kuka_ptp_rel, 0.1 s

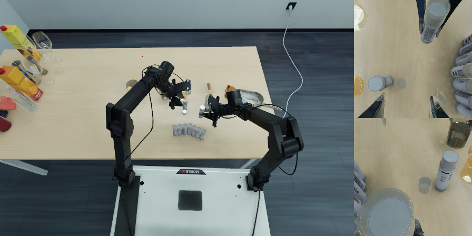R joints 17 96 54 -8 -49 -42, 327 -59 99, 14 85 -50, 98 -18 -4, 23. L joints -26 112 103 -65 31 61, 358 46 157, -2 -58 -81, -100 0 3, 43. Camera -159 45 957, 47 3 -88, 3 -100 -1

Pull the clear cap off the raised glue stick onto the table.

R: PTP_REL {A1 0.71, A2 0.76, A3 1.05, A4 -0.01, A5 0.48, A6 0.40}
R: GRIP(0.0)
L: PTP_REL {A1 -0.02, A2 -0.04, A3 -0.06, A4 0.03, A5 0.02, A6 -0.01}
L: GRIP(44.3)
